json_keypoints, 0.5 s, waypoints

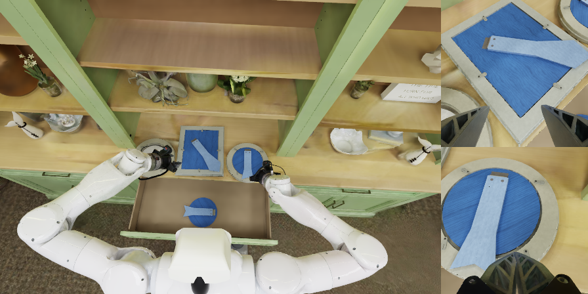R 449 -240 277, 55 9 -83, 16 -99 0, 0. L 484 191 330, 44 -38 -81, -66 -75 0, 53. Camera 41 -38 1353, 46 1 -89, 4 -100 1
{"right": {"points": [383.2, -250.3, 377.2, 447.0, -229.7, 277.2, 450.2, -249.4, 277.2]}, "left": {"points": [431.1, 237.4, 427.4, 459.9, 163.7, 330.0, 508.3, 219.0, 330.2]}}

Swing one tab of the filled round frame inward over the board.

{"right": {"points": [409.1, -277.5, 331.8, 471.7, -257.5, 230.9, 474.8, -277.3, 230.9]}, "left": {"points": [431.1, 237.6, 427.4, 459.5, 163.4, 330.0, 508.7, 219.6, 330.3]}}
